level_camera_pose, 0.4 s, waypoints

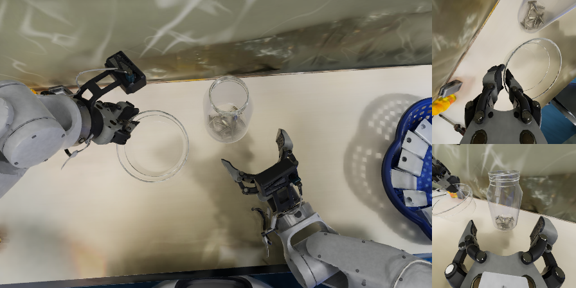R 66 700 187, -48 -1 88, 88 0 48, 120. L -162 681 221, 39 87 29, 68 -6 -73, 2. Camera 797, 0 97 25, 100 0 0
R517675297452499588588500548120 L460670305539587529568494427002

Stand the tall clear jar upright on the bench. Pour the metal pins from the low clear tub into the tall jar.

R516675297452499588588500548121 L460679304542589518568483429000
